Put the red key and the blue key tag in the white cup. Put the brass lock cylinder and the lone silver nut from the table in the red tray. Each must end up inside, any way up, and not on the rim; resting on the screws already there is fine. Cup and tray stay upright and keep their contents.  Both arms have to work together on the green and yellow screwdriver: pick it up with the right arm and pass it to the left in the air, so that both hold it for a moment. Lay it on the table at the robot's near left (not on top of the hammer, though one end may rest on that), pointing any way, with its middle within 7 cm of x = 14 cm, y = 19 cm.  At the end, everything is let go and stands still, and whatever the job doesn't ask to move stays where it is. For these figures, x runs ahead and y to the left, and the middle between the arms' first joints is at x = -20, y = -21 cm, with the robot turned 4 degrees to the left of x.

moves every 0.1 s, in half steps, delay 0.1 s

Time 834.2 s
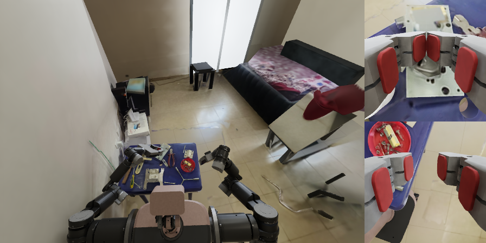C549 R541772383486594531592501539046e578729334 L447803428537578550581499442010e388740323

hold
hold
hold
R500500500500500500505
hold
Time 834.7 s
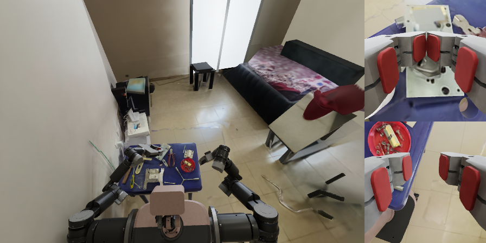C549 R541772383486594531592501539047e578729334 L447803428537578550581499442010e388740323

hold
R500500500500500500505
hold
hold
hold
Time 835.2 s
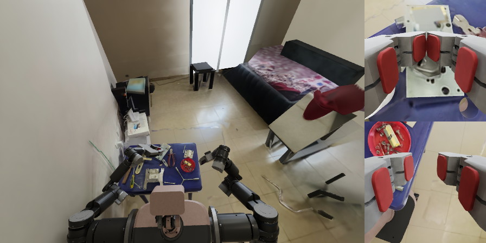C549 R541772383486594531592501539046e578729334 L447803428537578550581499442010e388740323

hold
hold
hold
R498500501500500500505
hold
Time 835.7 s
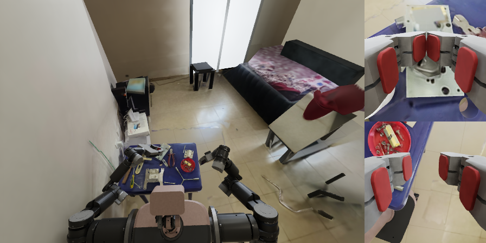C549 R541772383486594531592501539047e578729334 L447803428537578550581499442010e388740323

hold
R500500500500500500505
hold
hold
hold
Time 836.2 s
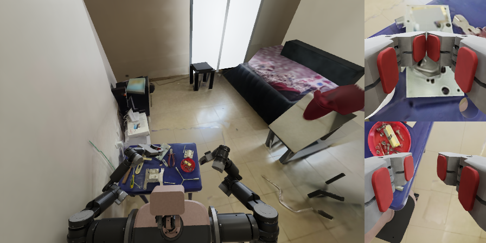C549 R541772383486594531592501539047e578729334 L447803428537578550581499442010e388740323

hold
hold
hold
hold
hold
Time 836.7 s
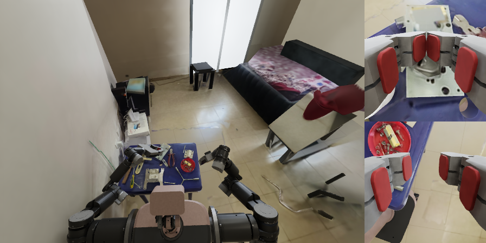C549 R541772383486594531592501539047e578729334 L447803428537578550581499442010e388740323

hold
R500500500500500500505
hold
hold
hold
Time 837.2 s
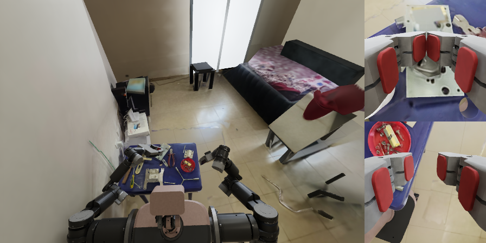C549 R541772383486594531592501539047e578729334 L447803428537578550581499442010e388740323

hold
hold
hold
hold
hold
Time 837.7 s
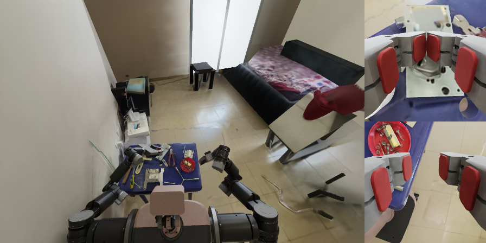C549 R541772383486594531592501539047e578729334 L447803428537578550581499442010e388740323

hold
R500500500500500500506
hold
hold
hold
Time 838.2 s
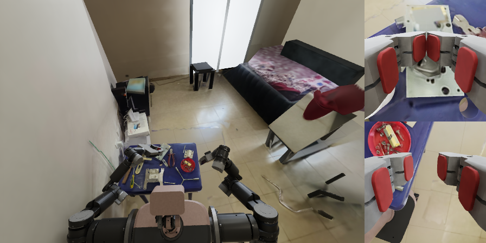C549 R541772383486594531592501539045e578729334 L447803428537578550581499442010e388740323

hold
hold
hold
hold
hold
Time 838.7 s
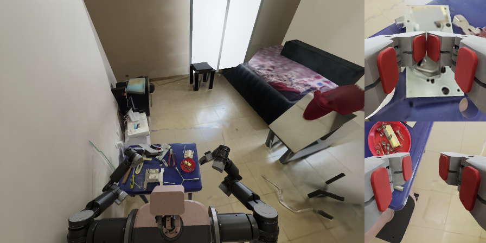C549 R541772383486594531592501539046e578729334 L447803428537578550581499442010e388740323

hold
hold
hold
hold
hold
